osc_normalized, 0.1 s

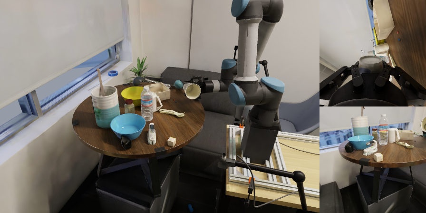R 439 -76 120, 93 37 0, -8 22 -97, 61. Camera 313 1155 733, 19 -84 -51, -97 -22 0

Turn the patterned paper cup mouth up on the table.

[-0.026, 0.001, -0.014, 0.102, 0.048, 0.024, -0.44]
